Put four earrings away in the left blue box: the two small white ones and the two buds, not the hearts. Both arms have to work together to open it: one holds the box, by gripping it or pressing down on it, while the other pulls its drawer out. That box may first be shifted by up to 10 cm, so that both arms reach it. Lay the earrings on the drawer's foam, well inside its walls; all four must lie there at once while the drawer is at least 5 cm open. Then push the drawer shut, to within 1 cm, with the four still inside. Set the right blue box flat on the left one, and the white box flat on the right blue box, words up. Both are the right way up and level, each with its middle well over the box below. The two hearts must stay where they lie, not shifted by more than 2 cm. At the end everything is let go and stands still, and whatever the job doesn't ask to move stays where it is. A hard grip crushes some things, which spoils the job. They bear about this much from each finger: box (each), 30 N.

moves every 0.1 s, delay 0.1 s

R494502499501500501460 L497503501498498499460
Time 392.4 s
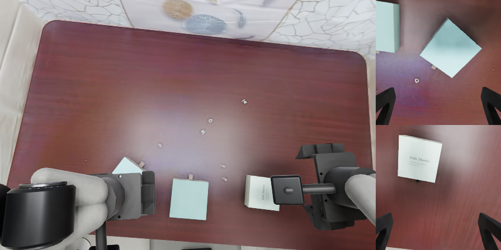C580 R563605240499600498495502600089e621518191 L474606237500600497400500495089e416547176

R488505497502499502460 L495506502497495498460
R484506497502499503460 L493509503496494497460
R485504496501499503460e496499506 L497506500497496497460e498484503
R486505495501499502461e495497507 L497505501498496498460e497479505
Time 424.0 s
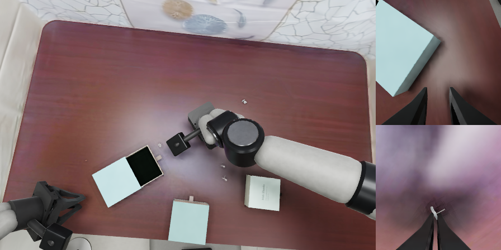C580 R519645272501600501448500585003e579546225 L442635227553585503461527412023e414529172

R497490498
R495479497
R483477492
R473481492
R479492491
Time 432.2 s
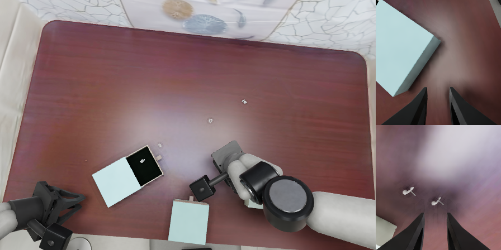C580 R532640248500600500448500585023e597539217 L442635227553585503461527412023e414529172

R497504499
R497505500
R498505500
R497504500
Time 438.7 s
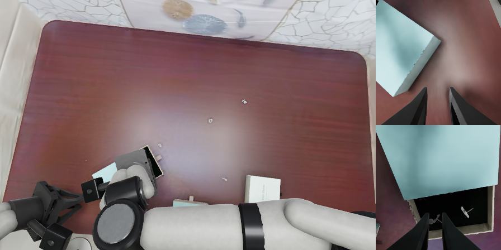C580 R479638243501600499470501595013e551555223 L442635227553585503461527412023e414529172

R497506500
R496505500
R497506500
R497506500
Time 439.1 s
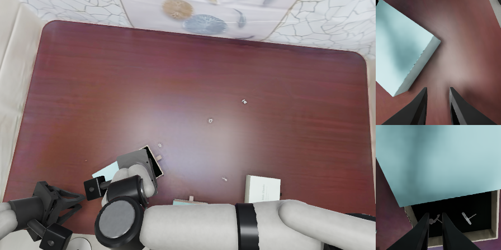C580 R479640243501600499471501596013e550557223 L442635227553585503461527412023e414529172

R498505500
R498503500
R498501499
hold
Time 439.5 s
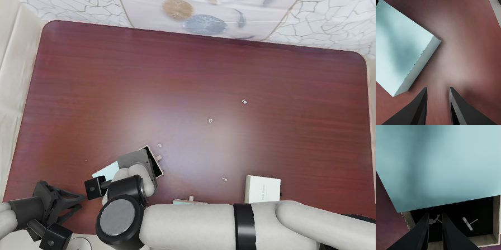C580 R478641243501600499471501596013e550558222 L442635227553585503461527412023e414529172

hold
hold
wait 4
R500500500500500500514
R500500500500500500512
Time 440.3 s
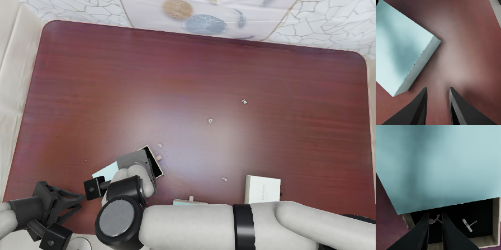C580 R478641243501600500471501596013e549558222 L442635227553585503461527412023e414529172

R500500500500500500511
hold
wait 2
R502487500
R505475500500498500500
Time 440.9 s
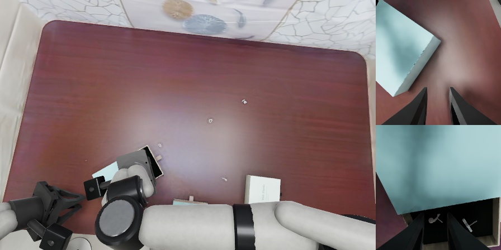C580 R477640242500600500470500595023e551557223 L442635227553585503461527412023e414529172

R519475499500496500500
R535485499500496499500
R547499498499498498500
R547504498500498498500
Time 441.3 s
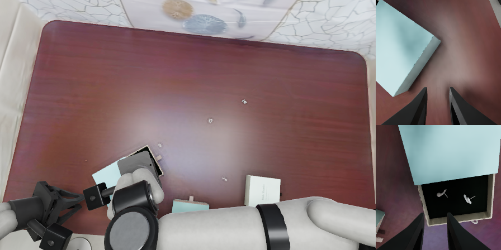C580 R486632242498600501465499594023e560552225 L442635227553585503461527412023e414529172

R544506495500496498500
R530504497499497499500
R530503499499498499500
R534502496500497499500
